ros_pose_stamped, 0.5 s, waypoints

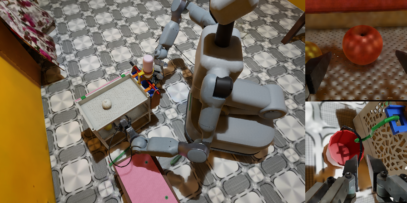R 351 -84 179, 10 70 -71, 75 41 52, 15. L 540 244 237, 68 -65 -33, -69 -72 0, 88. Camera 208 707 1366, 9 -49 -87, -98 -18 0
right_pose: {position: {x: 0.3506, y: -0.0839, z: 0.1791}, orientation: {x: -0.400, y: -0.832, z: -0.366, w: 0.114}}
right_gripper: {position: 0.0149}
left_pose: {position: {x: 0.5396, y: 0.2442, z: 0.2372}, orientation: {x: 0.757, y: -0.306, z: 0.536, w: 0.214}}
left_gripper: {position: 0.0882}

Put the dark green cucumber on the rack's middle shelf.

right_pose: {position: {x: 0.3512, y: -0.0846, z: 0.1786}, orientation: {x: -0.399, y: -0.831, z: -0.370, w: 0.112}}
right_gripper: {position: 0.0156}
left_pose: {position: {x: 0.5176, y: 0.2639, z: 0.2469}, orientation: {x: 0.760, y: -0.305, z: 0.534, w: 0.211}}
left_gripper: {position: 0.0896}
